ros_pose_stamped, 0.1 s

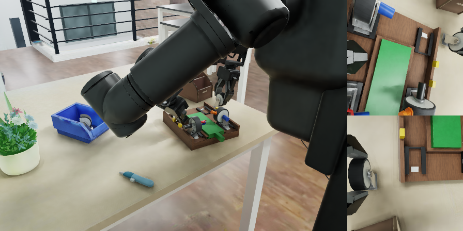R 409 -202 61, 3 22 -97, 98 -20 -2, 55. L 361 45 45, 4 -50 -86, -100 -7 -1, 0. Camera -322 627 551, 69 -54 -47, -62 -79 0
right_pose: {position: {x: 0.4090, y: -0.2023, z: 0.0610}, orientation: {x: -0.771, y: -0.627, z: -0.083, w: 0.077}}
right_gripper: {position: 0.0551}
left_pose: {position: {x: 0.3611, y: 0.0453, z: 0.0453}, orientation: {x: 0.705, y: -0.660, z: 0.193, w: 0.174}}
left_gripper: {position: 0.0000}

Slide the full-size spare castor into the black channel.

right_pose: {position: {x: 0.4126, y: -0.2027, z: 0.0629}, orientation: {x: -0.771, y: -0.627, z: -0.085, w: 0.075}}
right_gripper: {position: 0.0142}
left_pose: {position: {x: 0.3589, y: 0.0471, z: 0.0414}, orientation: {x: 0.708, y: -0.658, z: 0.188, w: 0.175}}
